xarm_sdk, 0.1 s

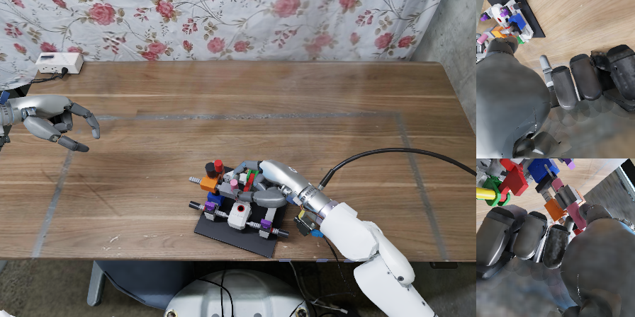R 402 3 186, 3 83 -56, -100 5 3, 13, tips -47 -143 236, -47 -164 236, -18 -133 140, 0 -134 138, 15 -145 126. L 478 322 254, -37 -58 -73, 92 -14 -35, 39, tips -64 140 220, -65 188 221, -27 150 121, -12 153 121, 8 162 108. Camera 32 1 866, 55 -1 -84, -1 -100 0
right.set_servo_cartesian([402.4, 2.9, 186.2, 177.3, 55.8, -95.1])
right.set_gripper_position(112)
right.move_thumb(-46.8, -142.8, 235.8)
right.move_index(-46.6, -164.3, 235.6)
right.move_middle(-18.1, -133.4, 139.5)
right.move_ring(0.3, -133.8, 137.7)
right.move_little(15.0, -144.5, 125.8)
left.set_servo_cartesian([478.1, 321.6, 254.4, -154.1, 36.0, 97.1])
left.set_gripper_position(350)
left.move_thumb(-64.3, 139.8, 220.2)
left.move_index(-64.9, 188.4, 220.5)
left.move_middle(-27.4, 149.7, 120.9)
left.move_ring(-11.7, 152.8, 120.8)
left.move_little(7.7, 162.3, 108.2)

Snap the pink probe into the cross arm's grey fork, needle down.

right.set_servo_cartesian([403.6, 9.8, 186.9, 177.4, 56.1, -94.9])
right.set_gripper_position(0)
right.move_thumb(-46.8, -142.7, 235.8)
right.move_index(-46.6, -164.2, 235.5)
right.move_little(14.9, -144.7, 125.8)
left.set_servo_cartesian([478.0, 321.8, 254.4, -154.1, 36.0, 97.0])
left.set_gripper_position(366)
left.move_thumb(-64.5, 140.0, 220.1)
left.move_middle(-27.4, 149.8, 120.8)
left.move_ring(-11.7, 152.7, 120.9)
